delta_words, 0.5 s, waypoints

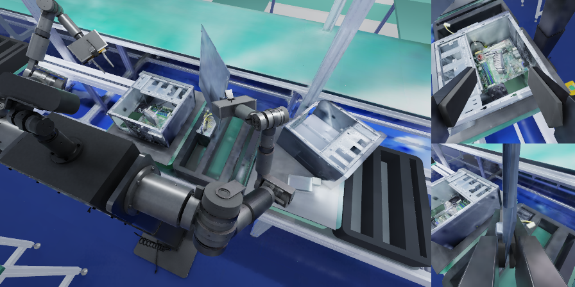R 30 644 626, -35 49 80, 93 9 35, 2. L -542 661 857, 57 70 -42, -70 14 -70, 45. Camera 1130, 0 85 53, 100 0 0

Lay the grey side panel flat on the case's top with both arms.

R left 124 up 20 away 47 tipaway 3 ccw 28 tipright 3 close 2 L right 9 up 49 near 4 tipnear 14 ccw 21 tipright 8
